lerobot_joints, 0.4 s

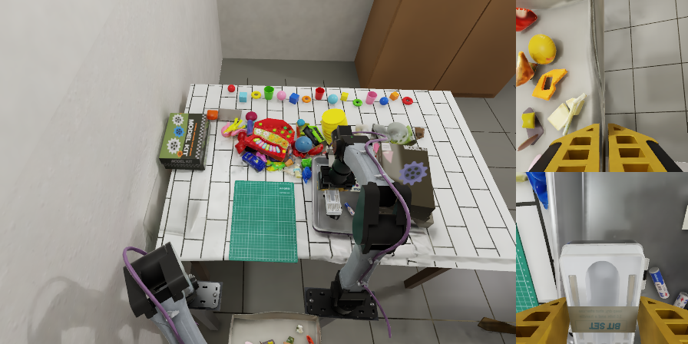R joints 3 103 80 -63 -1 1, 341 -209 96, 7 2 -100, 4 -100 -2, 46. L joints -145 93 56 -42 -32 -49, -200 -17 67, 18 -52 -84, -98 -1 -21, 2. Camera -177 14 946, 55 2 -83, 6 -100 1
{"right_j1.pos": 3.0, "right_j2.pos": 102.7, "right_j3.pos": 79.8, "right_j4.pos": -63.4, "right_j5.pos": -0.8, "right_j6.pos": 1.0, "right_grip.pos": 49, "left_j1.pos": -144.7, "left_j2.pos": 93.5, "left_j3.pos": 56.2, "left_j4.pos": -42.4, "left_j5.pos": -31.6, "left_j6.pos": -48.8, "left_grip.pos": 2}

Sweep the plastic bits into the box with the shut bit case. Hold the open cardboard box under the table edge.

{"right_j1.pos": 1.0, "right_j2.pos": 109.6, "right_j3.pos": 76.1, "right_j4.pos": -53.7, "right_j5.pos": -0.5, "right_j6.pos": 6.9, "right_grip.pos": 0, "left_j1.pos": -134.2, "left_j2.pos": 80.3, "left_j3.pos": 46.6, "left_j4.pos": -43.8, "left_j5.pos": -32.1, "left_j6.pos": -38.8, "left_grip.pos": 1}
